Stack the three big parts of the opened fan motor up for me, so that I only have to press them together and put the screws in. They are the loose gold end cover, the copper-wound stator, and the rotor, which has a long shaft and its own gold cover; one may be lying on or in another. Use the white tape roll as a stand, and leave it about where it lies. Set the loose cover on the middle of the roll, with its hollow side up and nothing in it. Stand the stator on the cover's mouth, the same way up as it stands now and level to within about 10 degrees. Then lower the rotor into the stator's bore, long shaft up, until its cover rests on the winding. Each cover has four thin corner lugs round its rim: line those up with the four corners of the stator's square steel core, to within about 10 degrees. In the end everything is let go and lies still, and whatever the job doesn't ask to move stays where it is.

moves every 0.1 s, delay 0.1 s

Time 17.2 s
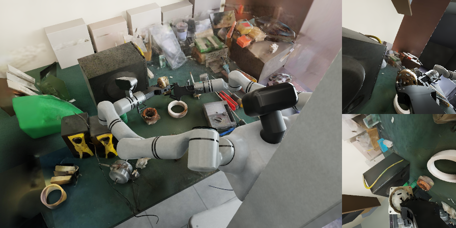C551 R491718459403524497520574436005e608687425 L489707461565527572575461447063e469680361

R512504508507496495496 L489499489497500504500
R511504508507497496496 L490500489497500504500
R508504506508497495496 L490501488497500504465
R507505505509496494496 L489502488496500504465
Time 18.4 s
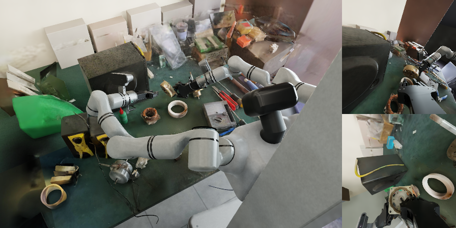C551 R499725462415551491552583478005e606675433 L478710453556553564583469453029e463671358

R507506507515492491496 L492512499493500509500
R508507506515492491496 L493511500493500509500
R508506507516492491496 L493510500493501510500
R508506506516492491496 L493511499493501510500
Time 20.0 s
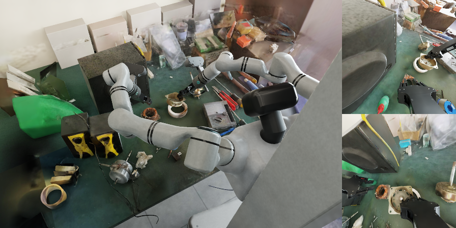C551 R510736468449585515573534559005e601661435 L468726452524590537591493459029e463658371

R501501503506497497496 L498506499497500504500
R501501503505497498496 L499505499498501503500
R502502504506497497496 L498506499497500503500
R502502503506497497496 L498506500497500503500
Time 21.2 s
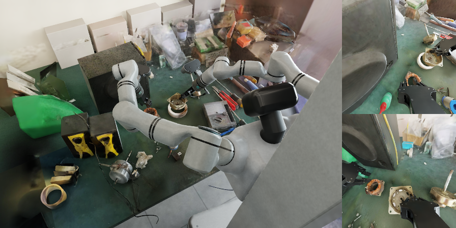C551 R512738470456586526569514571005e599659435 L467731451514594530591499459029e466658376

R500503501503498499496 L499504499498500502500
R501504501503499499496 L498505499
R500503502503499499496 L499505499498500502500
R499503501503498499496 L498505499
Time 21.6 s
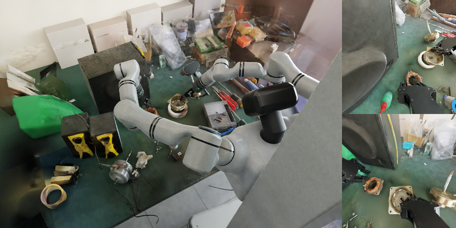C551 R513740470457586529568509573005e598659434 L466732451512595528591501459029e467658377

R499502501503498498496 L499504500498500502500
R500503501503498498496 L498504499
L499503499
L499502498
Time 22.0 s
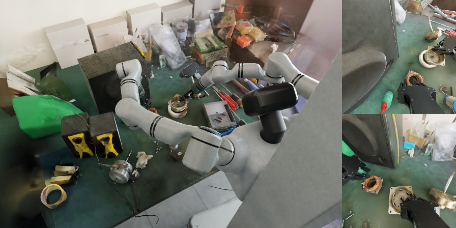C551 R513740470459586531566505575005e597660434 L466733451511596527591501458029e467657378

L499502498
L499502499
L499502499
L499502498
L499502499
L499501499
L498502499
L498502499
L499501499
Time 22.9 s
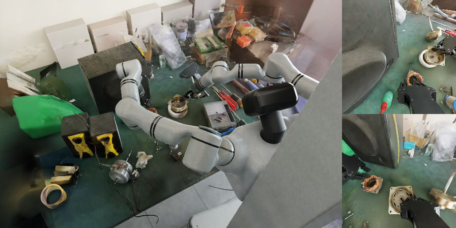C551 R513741470459586531566505575005e597660434 L466733451511596526591501459029e467658378

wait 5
R499503500499501501496
R499506501
R499508500
R499507499
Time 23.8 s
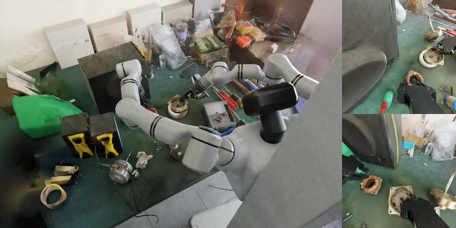C551 R512742471458586531567506574005e597661433 L466733451510596526591502459029e468658378

R499505499
R500503500
R500501500500500500522
R501501499500500500522
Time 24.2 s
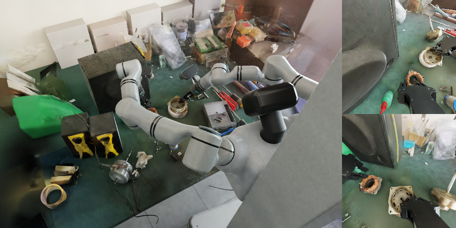C551 R512744471458585530567507574007e597662433 L466733451510596526591501459029e468658378

R501501499500500500518
R501500500500500500505
hold
hold
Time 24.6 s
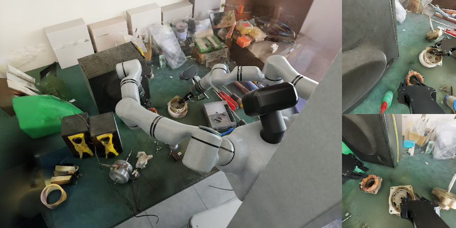C551 R512744470458585530567507574026e597661433 L466733451510596526591501459029e468658378

hold
R501488501
R500477501
R499471502
R500471501
R500482500
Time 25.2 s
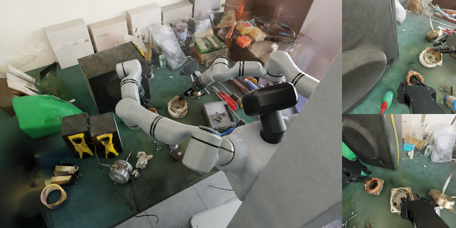C551 R512734470458585531567507574026e598657435 L466733451510596526591501459029e468658378

R500493501
hold
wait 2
L500506500
L500512500
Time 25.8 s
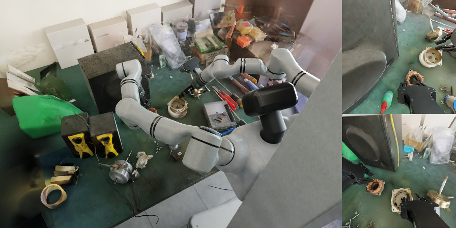C551 R512733470458585530567507574026e598656435 L466735451510596526591502459029e468658378

L499513499
L499513499
L499514500
L500513499
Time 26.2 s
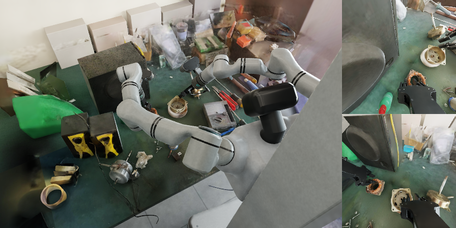C551 R512733470458585530567507574026e598656435 L466740451510596526591501459029e468661378

L499510499
L499507500
L499505500
L500503500
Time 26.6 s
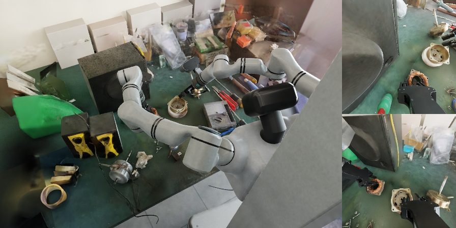C551 R512733470458585530567507574026e598656435 L466742451510596526591501459029e469662378

L500502499500499500471
L499501499500499500471
L499500500500500500482
L500500500500500500485
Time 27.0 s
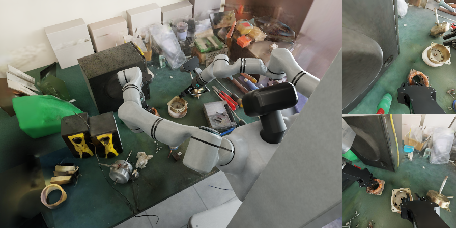C551 R512733470458585530567507574026e598655435 L466742451510596526591501459016e469662378

L500500500500500500485
L500500500500501500485
R503498502500501501500 L500494500500499500490
R505495505500502502500 L501488501500497500490
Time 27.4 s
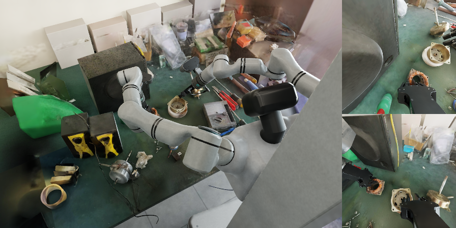C551 R512732470457585530567507574026e599655436 L466742451510596525592501460016e469662378

R507495509 L501483502501498500490
R508495509500502502500 L501481504502498500490
R507495507499502503500 L501481504502497500490
R507496508499502503500 L505482505
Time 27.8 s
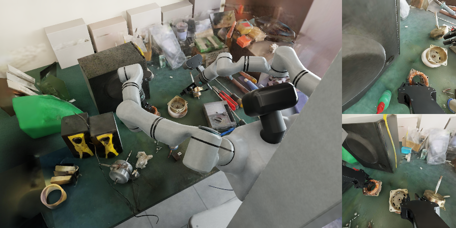C551 R516730474456584531569510572026e603655438 L466736450509596526594501465016e468659378

R506497508 L507483506501499500490
R506499507500501502500 L509483507
R505498506 L509483508501499500490
R506499507500502501500 L509484507
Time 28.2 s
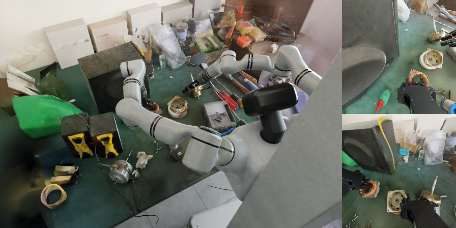C551 R518729476454583531570511571026e606655439 L469732451508596525594501467016e468657378

R506498507500502502500 L510483507
R506498506 L508485506502500499490
R507499508500501502500 L509485507502499499490
R506499508499501502500 L510485507
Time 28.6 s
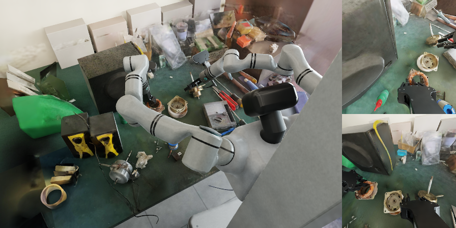C551 R520728479453582532571513570026e610655440 L472727453508596526595500468016e468655380

R507501508 L511484508
R507500508500502502500 L510484507501500500490
R507500507 L511484507
R507500508500501501500 L511485507502499500490
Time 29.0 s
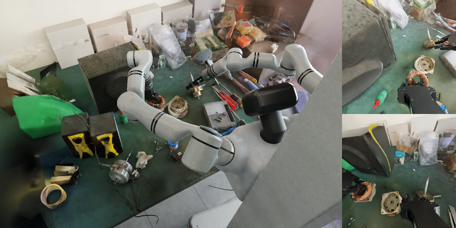C551 R522728481452581532571515568026e613656441 L475723454508596525595501469016e469653382

R507501508499502501500 L511485507
R507500508499502502500 L512488507
R507500508 L514490508501499500490
R507500508500501502500 L515492508
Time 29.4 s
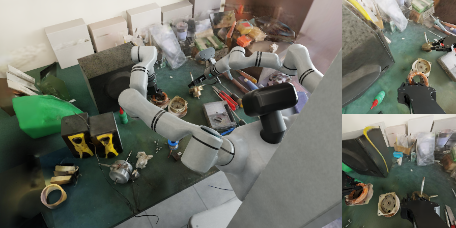C551 R525728485451581533572516567026e616656442 L480719456507596526596501472016e470651383

R507500507500502502500 L515493508501500500490
R508500507499502502500 L515493508
R507500508 L516494508501499500490
R506501508500501502500 L515494507
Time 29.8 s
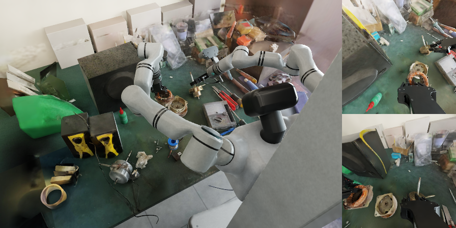C551 R528728487450580533573518566026e619657442 L485717458506596526596501474016e473650386

R505501507500502502500 L514498507
R505501506 L513502507501500499490
R504501506500501502500 L514505507
R504501506 L513504507501499500490
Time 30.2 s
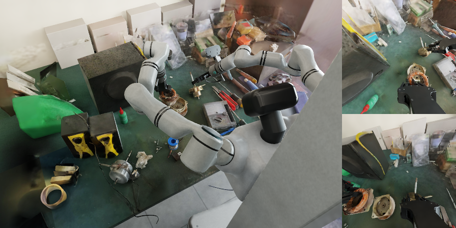C551 R530728490449579534574520564026e621658442 L490719460506596526597500475016e475651389

R504502505499502502500 L512503507
R502501505 L512502507501500500490
R503502504 L511502506
R502501503 L509502506
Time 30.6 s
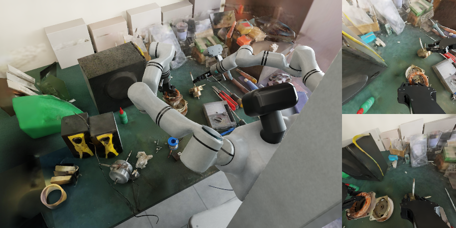C551 R531729492448578534574522563026e622659442 L493721461506596526597501476016e477652390

R502501503500501501500 L508502506501499499490
R501500503e503506499 L506500505
R502501503500501501500 L504500504
R501504501 L504501504
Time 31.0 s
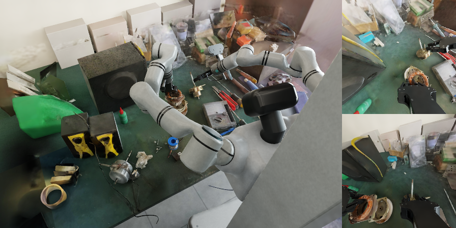C551 R532728493447577535575523562026e623660442 L495722462506596526597500477016e478653391

R501505501499501501500 L505502504502499500490
R499503501 L505502504
R500503501 L504502503
R499503500499500501500 L503501503500499499490
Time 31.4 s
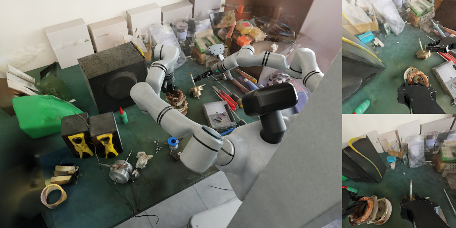C551 R532729495447577535575524561026e623661442 L497724463505596526598500478016e478654391

R499502500 L504501503
R499502500500501502500 L504500503
R499502500 L504500503
R501503501 L504500504502499500490
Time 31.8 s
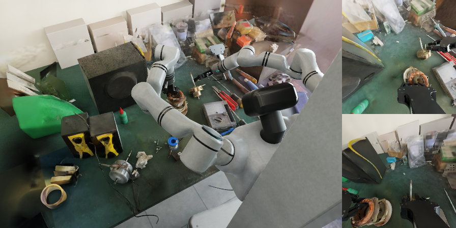C551 R532729495446576535575525561026e623661442 L497725463506596526598500479016e479655392

R501503501 L504500504
R500503501 L504501503
R500503500499501501500 L503501503
R499502499 L503501503
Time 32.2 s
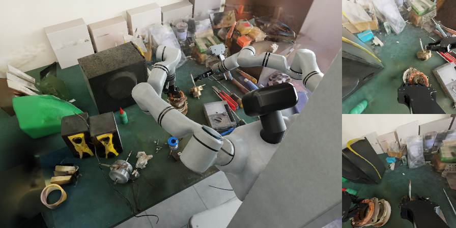C551 R533730496446576536576525560026e624662442 L498726463505596527598500480016e479655392

R499502500 L503500503501499499490
R499502500 L503500503
R499502500 L503501503
R498502499 L502500503
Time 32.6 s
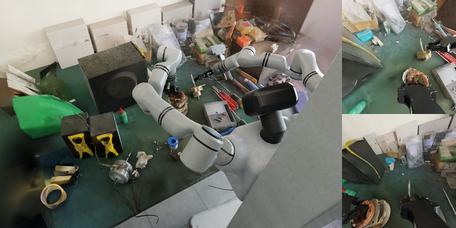C551 R533730496446576536576526560026e624662442 L499727464505596527598500481016e479656392

R499501498 L501499502
R498501498 L500498502
L501498502
L501498503
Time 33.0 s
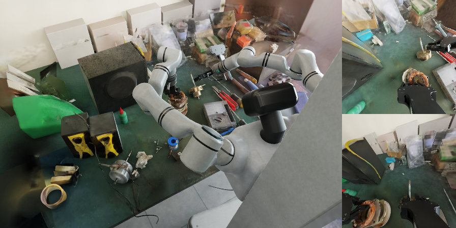C551 R533731497446576536576526560026e624662442 L499727464505596527598500481016e480656392

R498501498 L501498503
R498501498 L501498502
L501497502
L501497502
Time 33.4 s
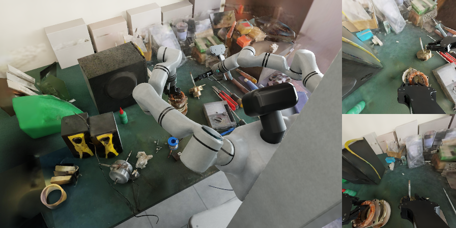C551 R533731496446576536576526560026e623662442 L499727464505596527598500481016e480656392

L501497503
L501497503
L501497503
L501497502
L501497502
L502500504501503499490
L502503505501505498490
L503506504501503498490
